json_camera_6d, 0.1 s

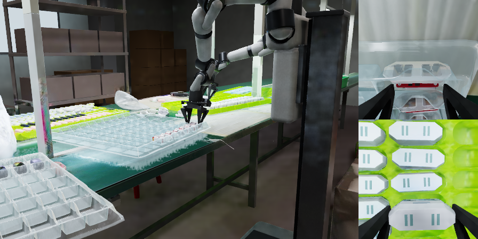R 151 -132 1843, -25 97 -4, -66 -14 74, 65. L 59 17 1304, -8 99 7, 84 10 -53, 53. Camera 304, -1 -98 -20
{"right": {"position": [0.151, -0.132, 1.843], "rotation": [-0.707, -0.211, -0.675, -0.661, -0.141, 0.737], "gripper": 0.065}, "left": {"position": [0.059, 0.017, 1.304], "rotation": [0.536, -0.014, 0.844, 0.840, 0.101, -0.533], "gripper": 0.053}}

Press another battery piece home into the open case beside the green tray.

{"right": {"position": [0.151, -0.132, 1.843], "rotation": [-0.707, -0.211, -0.675, -0.661, -0.141, 0.737], "gripper": 0.059}, "left": {"position": [0.056, 0.017, 1.302], "rotation": [0.537, -0.012, 0.844, 0.840, 0.102, -0.533], "gripper": 0.049}}
